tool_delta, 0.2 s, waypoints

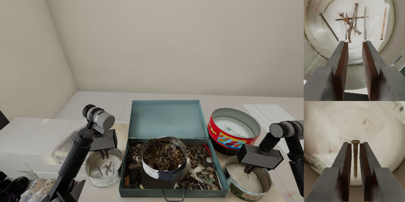R 467 699 374, 0 100 1, 97 1 -24, 7. L -236 649 423, 0 100 0, 99 0 14, 13. Base. Camera 777, 0 59 81, 100 0 0

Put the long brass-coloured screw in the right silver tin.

R496502552500499500493 L500500500500500500499
